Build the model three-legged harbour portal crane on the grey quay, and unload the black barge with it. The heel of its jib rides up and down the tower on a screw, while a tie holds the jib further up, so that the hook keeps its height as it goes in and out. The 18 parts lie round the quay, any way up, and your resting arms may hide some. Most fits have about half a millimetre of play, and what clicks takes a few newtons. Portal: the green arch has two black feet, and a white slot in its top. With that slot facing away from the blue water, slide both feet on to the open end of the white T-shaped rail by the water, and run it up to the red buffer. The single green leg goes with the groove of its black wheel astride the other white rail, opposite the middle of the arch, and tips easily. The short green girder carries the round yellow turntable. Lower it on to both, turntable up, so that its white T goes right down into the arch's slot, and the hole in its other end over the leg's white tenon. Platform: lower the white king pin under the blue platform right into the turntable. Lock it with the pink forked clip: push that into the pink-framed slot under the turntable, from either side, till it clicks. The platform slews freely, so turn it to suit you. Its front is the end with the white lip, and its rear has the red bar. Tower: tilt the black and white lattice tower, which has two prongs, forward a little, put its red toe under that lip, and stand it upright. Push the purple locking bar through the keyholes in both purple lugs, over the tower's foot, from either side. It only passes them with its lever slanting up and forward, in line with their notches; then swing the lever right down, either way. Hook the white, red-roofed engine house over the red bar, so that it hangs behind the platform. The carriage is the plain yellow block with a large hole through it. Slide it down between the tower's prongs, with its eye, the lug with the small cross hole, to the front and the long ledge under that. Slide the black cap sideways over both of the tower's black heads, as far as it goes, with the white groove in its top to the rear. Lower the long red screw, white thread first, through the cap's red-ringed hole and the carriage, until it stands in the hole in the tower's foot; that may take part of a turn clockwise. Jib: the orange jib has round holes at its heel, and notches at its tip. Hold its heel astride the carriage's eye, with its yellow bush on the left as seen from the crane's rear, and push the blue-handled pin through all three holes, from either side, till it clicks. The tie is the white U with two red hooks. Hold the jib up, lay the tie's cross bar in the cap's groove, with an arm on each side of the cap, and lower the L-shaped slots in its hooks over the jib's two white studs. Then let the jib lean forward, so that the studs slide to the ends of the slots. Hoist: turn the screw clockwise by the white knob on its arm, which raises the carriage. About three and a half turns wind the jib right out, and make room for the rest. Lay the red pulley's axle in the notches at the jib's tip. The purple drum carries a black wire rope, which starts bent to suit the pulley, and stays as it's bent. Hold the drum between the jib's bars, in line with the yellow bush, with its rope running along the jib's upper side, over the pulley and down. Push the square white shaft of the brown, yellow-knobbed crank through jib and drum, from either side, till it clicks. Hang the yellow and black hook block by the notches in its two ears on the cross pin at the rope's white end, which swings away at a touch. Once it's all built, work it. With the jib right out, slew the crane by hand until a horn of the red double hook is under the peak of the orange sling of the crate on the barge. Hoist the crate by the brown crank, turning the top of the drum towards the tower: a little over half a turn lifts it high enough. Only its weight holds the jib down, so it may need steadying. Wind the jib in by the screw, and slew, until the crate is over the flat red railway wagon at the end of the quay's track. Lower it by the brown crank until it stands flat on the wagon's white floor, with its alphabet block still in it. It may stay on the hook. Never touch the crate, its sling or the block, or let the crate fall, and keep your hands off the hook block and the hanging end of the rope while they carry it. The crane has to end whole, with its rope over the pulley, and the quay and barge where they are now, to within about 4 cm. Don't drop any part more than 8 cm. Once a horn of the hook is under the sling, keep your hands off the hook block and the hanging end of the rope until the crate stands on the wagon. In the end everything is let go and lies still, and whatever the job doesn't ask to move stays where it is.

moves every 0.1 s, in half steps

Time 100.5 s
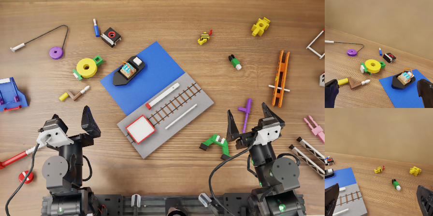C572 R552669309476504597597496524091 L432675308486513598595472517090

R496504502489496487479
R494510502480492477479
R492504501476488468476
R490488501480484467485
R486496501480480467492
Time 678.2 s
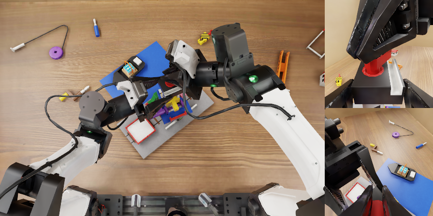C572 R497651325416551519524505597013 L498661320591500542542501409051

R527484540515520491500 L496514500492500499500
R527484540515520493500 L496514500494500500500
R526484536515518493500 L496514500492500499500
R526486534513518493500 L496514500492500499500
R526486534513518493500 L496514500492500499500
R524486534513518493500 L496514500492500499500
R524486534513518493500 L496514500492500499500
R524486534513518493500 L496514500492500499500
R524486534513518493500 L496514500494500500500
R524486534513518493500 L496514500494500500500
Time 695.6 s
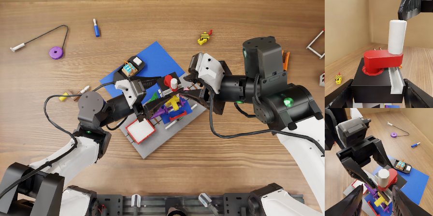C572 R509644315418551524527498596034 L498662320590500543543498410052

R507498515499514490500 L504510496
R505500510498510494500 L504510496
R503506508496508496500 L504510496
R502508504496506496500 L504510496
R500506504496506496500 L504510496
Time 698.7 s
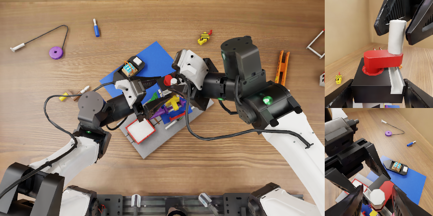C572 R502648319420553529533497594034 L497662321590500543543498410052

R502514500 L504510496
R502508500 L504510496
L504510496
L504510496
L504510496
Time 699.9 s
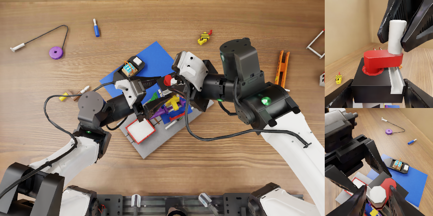C572 R502649319421554529533497594026 L497662321590500543543498410052

R500498500500500500495 L504510496
R500498500500500500495 L504510496
R500498500500500500495 L504510496
R500498500500500500495 L504510496
R500498500500500500495 L504510496
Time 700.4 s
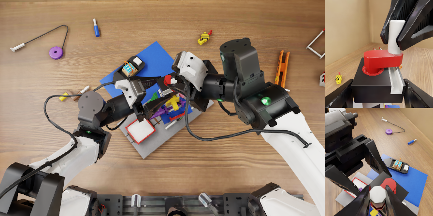C572 R502649319421554529533497594017 L497662321590500543543498410052

R500498500500500500495 L504510496
R500498500500500502495 L504510496
R500498500500500500495 L504510496
R500498500500500500495 L504510496
R500498500500500500508 L504510496
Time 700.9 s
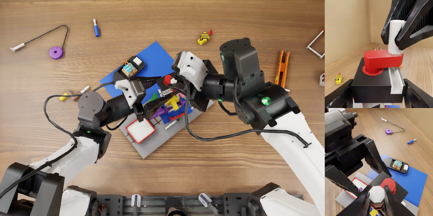C572 R502649319421554529533497594015 L497662321590500543543498410052

L504510496
L504510496
L504510496
L504510496
L504510496
L504510496
L504510496
L504510496
L504510496
L504510496
L504510496
L504510496
R504498502 L504510496
R510500505500498502500 L504510496
R512500505 L504510496
R510500505 L504510496
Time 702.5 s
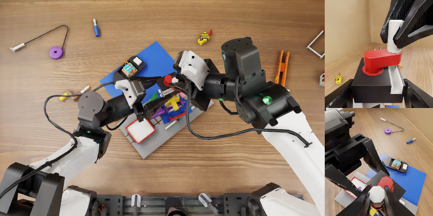C572 R503649319421554530534497594015 L498662320590500543543498410052

R510500505 L504510496
R510500505 L504510496
R508500505 L504510496
R506500502 L502510496
R506500502 L502510496
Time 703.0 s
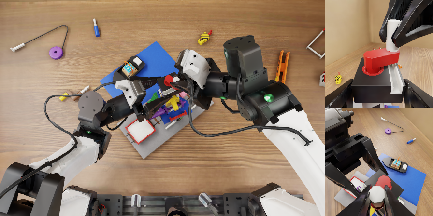C572 R503649320421554529532497595015 L498662320590500543543498410052

R506500502 L502510496
R506500502 L502510496
R504500502 L502510496
R504500502 L502510498
R504500502 L502510498
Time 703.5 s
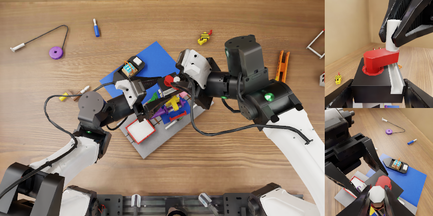C572 R504649320420553528531497595015 L498662320590500543543498410052

L502510498
L502510498
L502510498
L502510498
L502510498
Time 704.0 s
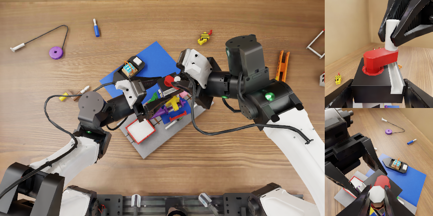C572 R504649320420553528531497595015 L498662320590500543543499410052

L502510498
R498500496 L502510498
R494500494 L502510498
R489502487 L502508498
R483502483 L502510498
R475502480 L502510498
R467504478 L502510498
R459504479 L502510496
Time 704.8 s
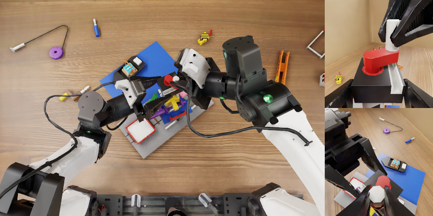C572 R503649320422554531535498594015 L497662321590500543543498410052

R453504481502494502500 L504510496
R453506485502492502500 L505510492
R451506489502490502500 L507510492504504504500
R451508489500488502500 L509510491504506504500
R453508491500488502500 L511512489504506504500
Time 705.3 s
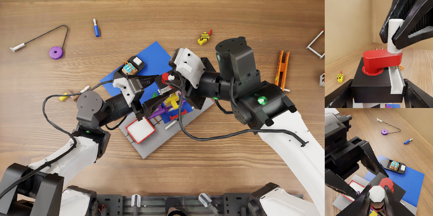C572 R500649321422554533537497593015 L496661322589500545545495411052

R452508495500488502500 L511512489506506504500
R452508499500488502500 L511510489506506506500
R456510501500488500500 L513510485508508507500
R464510503502490500500 L513512483508510507500
R466510502502490500500 L515514483508510507500
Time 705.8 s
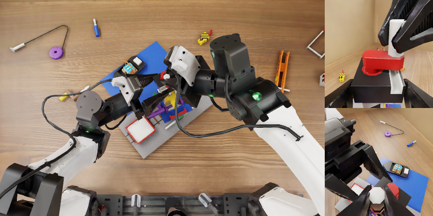C572 R497648321421553530535499594015 L496661323588500547547494412051

R474510504504494498500 L515514481508510507500
R474510504504494498500 L515512481508510507500
R475510506504496498500 L515512481508510507500
R475510506506496498500 L515512481508510507500
R475510506506496498500 L515512481508510507500
R477510506504496498500 L515512481508510507500
R477510506504496496500 L515514483508510507500
R477510506506496498500 L515514481508512507500
R477508506506496498500 L515512481508512507500
R477510506506496496500 L515510481510512507500
R477510506506496496500 L515510481510512507500
R477510506506496496500 L515510481510512507500
R486510493506496496500 L515508481510512507500
R493510481506496496500 L513508481510512507500
R493510481506496496500 L515508481510512507500
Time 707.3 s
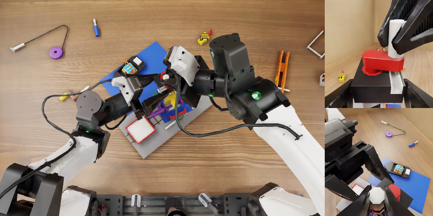C572 R497648321420553529534500594015 L496661322588500547547494412051

R499510480506496496500 L515510481510510507500
R505510480504496498500 L513510483508510507500
R511508481504496498500 L511510485508508507500
R511506481504494498500 L511510487506508506500
R511506483504494498500 L511512487504508504500
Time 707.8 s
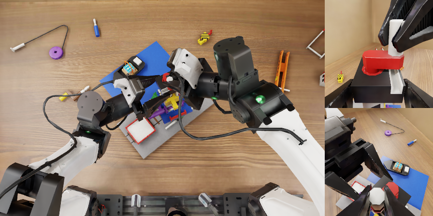C572 R499649320421553530535499594015 L497662321589500545545497411051

R511506483504494498500 L511510489504508504500
R511504485504492500500 L509510489502506504500
R511504487504494500500 L509510489502506504500
R507504484504492500500 L509510491502506504500
R503504482502492500500 L507510490502506502500
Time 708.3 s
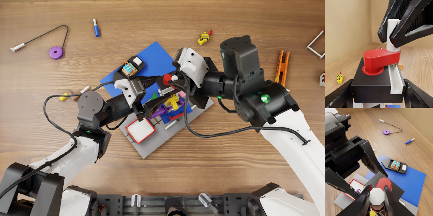C572 R502649321421553531535499594015 L497662321590500544544498410051

R501504482502492500500 L507510490
R499504482502492500500 L507510492
R499504484502494500500 L507508492
R499504484502494500500 L507506492
R499504484502494500500 L507506492
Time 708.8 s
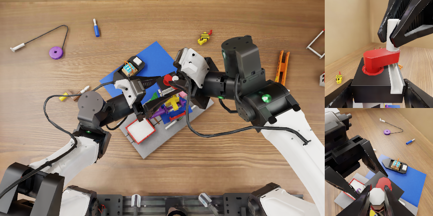C572 R502649320421553530534498594015 L497662321590500543543498410051

R499504484 L505506492
R497502488 L504506494
R497502490 L504506496
R495502492 L502508498
R496502494 L502508498
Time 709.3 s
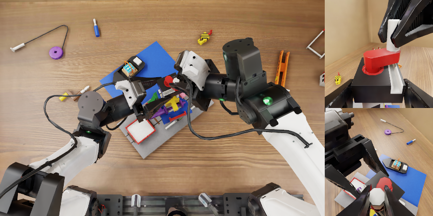C572 R503649319420553530533497594015 L498662320591500542542500409051

R496502496 L502506498
R496502496 L502506500
R496502496 L502508500
R496502496 L502508500
L502506500
L502504498
L502504498
L502506500
L502508500
R502500500 L504510500496498502500
R506500502 L508514501
R508500505 L510518503494500502500
R510500503 L510522505492500503500
R512500505 L510518505492498501500
R514500507 L512520505492498501500
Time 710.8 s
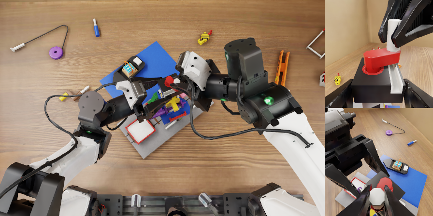C572 R503649319419552528532497595015 L498662320591500542542500409051

R511498509 L510520507492498501500
R509498509 L508520507492498501500
R507498509 L508520507492498501500
R505498508 L508520505490498501500
R505498508 L506520504490498501500
R506498506 L506520506492498501500
R505498508 L506520504492498501500
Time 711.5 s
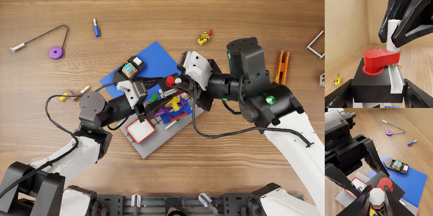C572 R504649319419552528531497595015 L499662320591500542542500409052

R503498508 L506520504490500501500
R503498508 L506520504490500501500
R503498508 L508520503492500501500
R503498508 L508520503492500501500
R503498508 L508520503490500501500
R503498508 L506520502490500501500
R500498502502504500500 L506520502492500501500
R496500494502506502500 L506520502492500501500
R493504489 L506520502490500501500
R487504485 L506520502490500501500
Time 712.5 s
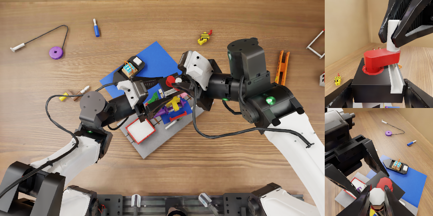C572 R504649319419551529533498595015 L499662320591500542542500409052

R479504482 L506520502492500501500
R471504482 L506520502492500501500
R467504486 L508520501492502501500
R463504487 L508520499492502503500
R460504493 L508520499494504504500
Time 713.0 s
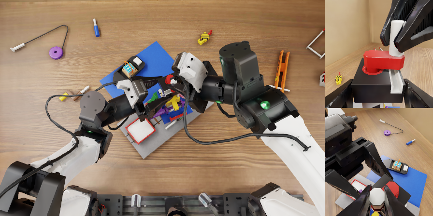C572 R501649319421552532536498593015 L498662321590500543543499410052

R462504499 L508518499494504504500
R464504499 L508520497494504504500
R464504503 L510518497494504504500
R462504505 L510520495496504504500
R463504507 L510520495496504504500
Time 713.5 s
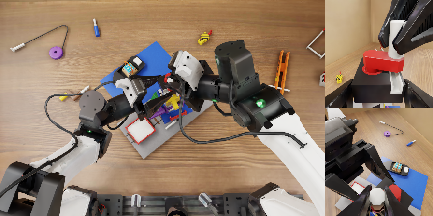C572 R499649319420552531536499593015 L498662321590500544544497410052

R467504510 L510520495498504504500
R473504514 L511520493498506504500
R481504515 L511520493498506504500
R483504513 L511520493498506506500
R485504513 L511520493498506506500
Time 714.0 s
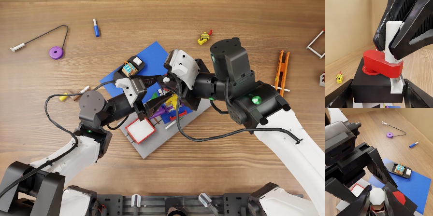C572 R497649320419552529534499594015 L498662322589500545545496411052

R485504513 L513520493498506506500
R487504511 L513520491500506506500
R491504507 L513520491500506506500
R493504508 L511520491500506506500
R498504506 L511520491500506506500
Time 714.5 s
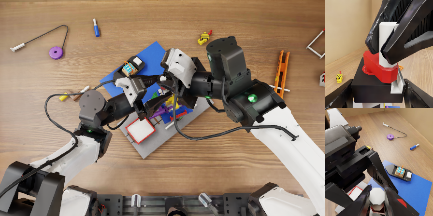C572 R495649321419551529532499595015 L498662322589500545545496411052

R502504504 L511520491500506506500
R502504504 L511520491500506506500
R502504504 L511520491500506506500
R504504502 L511520491500506506500
R504502502 L511520491500506506500
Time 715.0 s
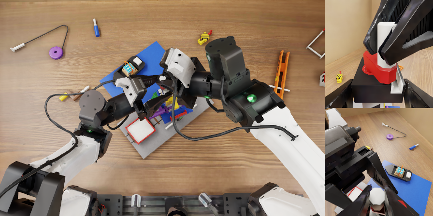C572 R495649321419551529533499594015 L498662322589500545545496411052

R504502502 L511520491500506506500
R502504502 L511520491500506506500
R502502502 L511520491500506506500
R504502502 L511520491500506506500
R504502502 L511520491500506506500
R502502506 L511520491500506506500
R499500510 L511520491500506506500
R499500518 L511520491500506506500
R498500526 L511520491500506506500
R502500534 L511520491500508506500
R505500538 L513520489500508506500
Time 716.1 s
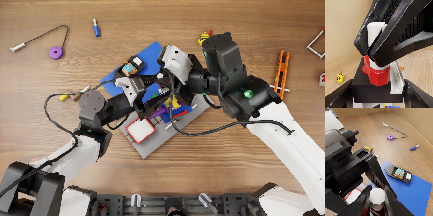C572 R493649323419551528532499595015 L498662322589500546546495411052

R517500541 L513520487500508506500
R531498542 L513520487500508506500
R541498545502506500500 L513520487500508506500
R551498548502510500500 L511522487500508506500
R561498546502514498500 L511522487502508506500
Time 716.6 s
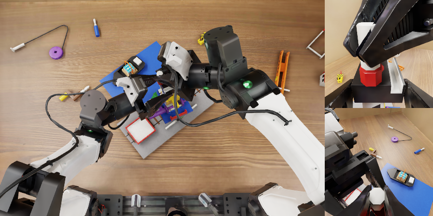C572 R493649324416549521524501597015 L498662322589501546546496411052

R569498547504518496500 L511522485500510506500
R575498543504520494500 L509522485500510506500
R577500542504524494500 L507522486498508504500
R577500542505526492500 L505522486498508504500
R576500537505528492500 L503524486496506504500
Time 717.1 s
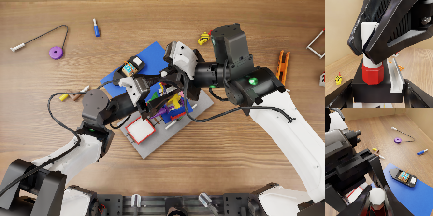C572 R495649323414548517520502598015 L500662322590501544544498410052

R576500533505528492500 L501524486496506504500
R578502530505528492500 L499524488496506504500
R574502531505528492500 L499524490494506504500
R568502531505528492500 L497526488494506504500
R558502530507526490500 L499528486494506504500
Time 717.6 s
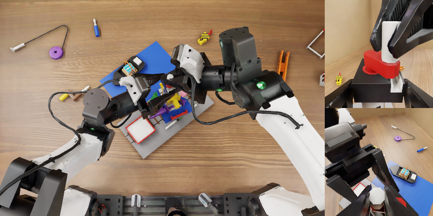C572 R499649321414548518522503598015 L500661323589501545545497411052

R552502534507526490500 L499528486496506504500
R546502533507524492500 L501528484496508506500
R542502533507522492500 L503526484498508506500
R540504533506520494500 L503526482498508506500
R540502533506520494500 L503528482498508506500
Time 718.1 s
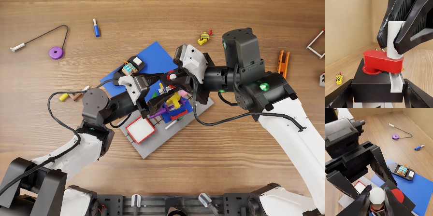C572 R501649321415549520525502597015 L499661323589500545545496411052

R538504533506520494500 L503528482498508506500
R530504530504516494500 L503526482498508506500
R511504515504508496500 L505528482498510506500
R495500492 L505526486498508506500
R493500489 L505526486496506504500
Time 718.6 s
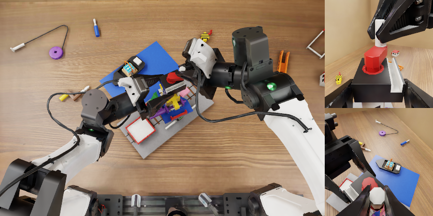C572 R506649327420551531535498594016 L499662322590501544544497410052

R493500487498494502500 L503522486496506504500
R493500489498494502500 L503522486496506504500
R493500489 L505524486496506504500
R495500490 L505526488496506504500
R495500490 L503524488496506504500
R495500490 L503522486496506504500
R495500490 L503520486496506504500
R495500492 L505522488496506504500
R497500492 L505524488496506504500
R496500494 L505524488496506504500
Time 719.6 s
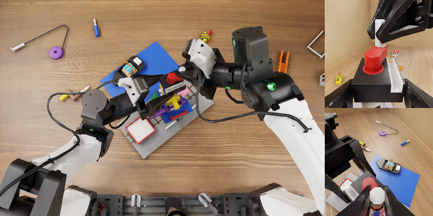C572 R506649327420551531534497594016 L499662322590501544544497410052

R496500494 L503522488496506504500
R498500496 L503520488496506504500
R498500496 L505522488496506504500
L505522488496506504500
L505522488496506504500
R504500496 L505522488496506504500
R510500497 L505522488496504504500
R507500486 L505520488496504504500
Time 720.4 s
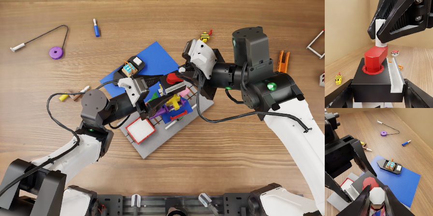C572 R506649326419551530533497594015 L499662322590501544544498410052

R508500478 L505522488496504504500
R504500470 L505524490494504504500
R500500470 L505524490494504504500
R496500472 L503524492494504504500
R490502471498506498500 L500524494492502501500
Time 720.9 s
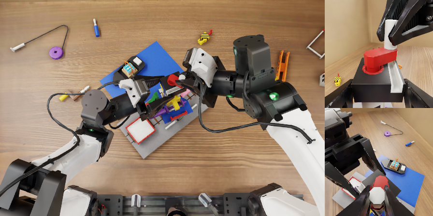C572 R506649321418550529532497595015 L500662321591501542542500409052

R482502475498506498500 L500524496490500501500
R476502476 L500522496490500501500
R469502482 L500520496490500501500
R465502485 L500520496490500501500
R463502491 L502522496492500501500
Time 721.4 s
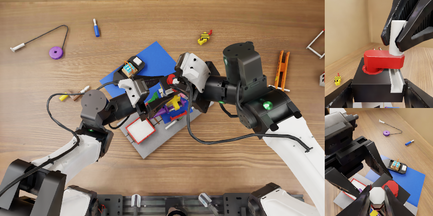C572 R502649319421552532535496593015 L499662321591501542542499409052

R462502495 L502524496492500503500
R464502497496496504500 L504522494492502503500
R466502502496494502500 L504522494494502504500
R468500506498494502500 L504522494494502504500
R469500510 L505522492494504504500
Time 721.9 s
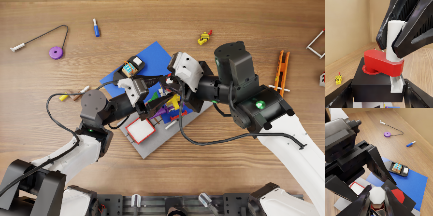C572 R499649319420551531535497594015 L499662321590501543543498410052

R475500508 L507522492494504504500
R479500513 L507522492494504504500
R483500517 L507520492494504504500
R485500515 L507520492494504504500
R487500515 L507520492494504504500
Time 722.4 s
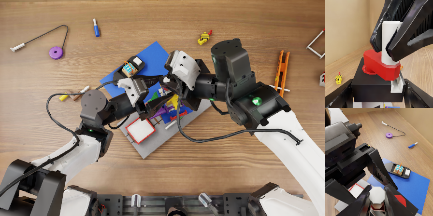C572 R497649320419551530533498594015 L499662322590501544544498410052

R489500513 L507522492494504504500
R489500513 L507522492494504504500
R489500513 L507522490494504504500
R489500513 L507520490496504504500
R493500512 L507522490494504504500
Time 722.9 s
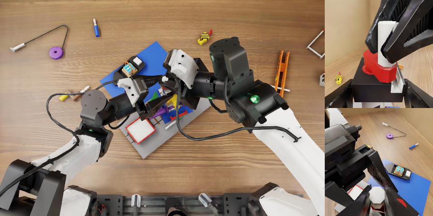C572 R496649320419551529532498595015 L499662322590501544544498410052

R495500508 L507522490494504504500
R498500506 L507522490496504504500
R500500504 L507522490496504504500
L507522490496506504500
L507522490496506504500
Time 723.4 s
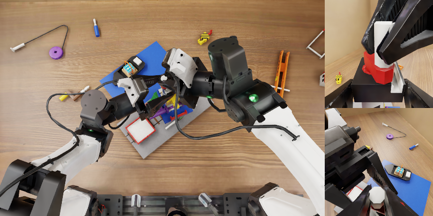C572 R496649321419551529532498595015 L499662322590501544544498410052

L507520490496506504500
L507518488496506504500
R502500506 L507518490496506504500
R501502510500504500500 L507520490496506504500
R499500518 L507520490496506504500
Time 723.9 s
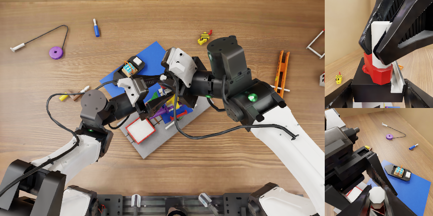C572 R495649321419551529533499594015 L499662322590501544544497410052

R498500524 L507520488496506504500
R502500532 L507518488496506504500
R509500537 L507520488496506504500
R518500535 L507522488496506504500
R528500536 L507522488496506504500
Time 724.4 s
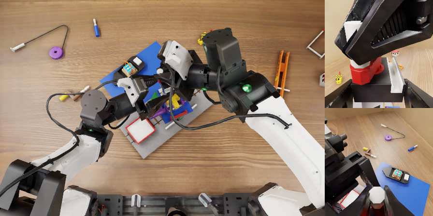C572 R493649326418550528532499595015 L499662322590501544544497410052

R538498533 L507520488498506504500
R548498533 L507520488498506504500
R558498530502506498500 L507520488498506504500
R566498529502508496500 L505518490498506504500
R572496527504512496500 L505520490496504504500
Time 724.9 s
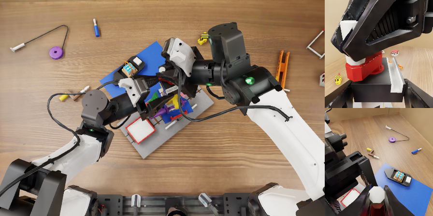C572 R495649326415549522525500597015 L500662322590501543543498410052

R574496527504516494500 L503520490496504504500
R574498525504518494500 L499526492494504504500
R573498521504520494500 L497528492492502503500
R575500517503522492500 L494528494492502503500
R577500513503524492500 L494526494492502503500
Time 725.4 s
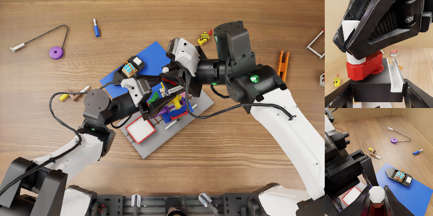C572 R497649326414548520523500597015 L501662321591500542542500409052

R575500515503524492500 L492526495490502503500
R571502513503524492500 L490528497490500501500
R569502511503522492500 L488528497488498501500
R567502513501524492500 L488528499488498501500
R565502515501524492500 L486528501488498501500
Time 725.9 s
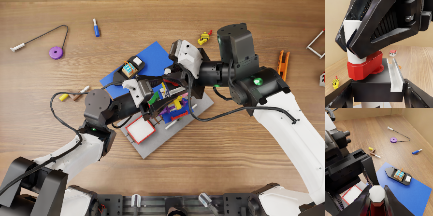C572 R498649325414548521523499597015 L502661321591500541541502409052

R565502517500522494500 L486528501486498501500
R565502517500522494500 L486528501486498501500
R563502516500522494500 L486526501486498501500
R563502516500522494500 L486528501486496501500
R563502516500522494500 L486528501486498501500
R563502516500522494500 L486528501486498501500
R563502516500522494500 L486528501486498501500
R563502516500522494500 L486528501486496501500
R563502516500522494500 L486528501486496501500
R563502516500522494500 L486528501486498501500
R563502516500522494500 L486528501486496501500
R563502516500522494500 L486526501486496501500
R500500500500500500500 L486528501486498501500
L486528501486496501500
R506502500 L486526501486498501500
R514500505 L490526497490500501500
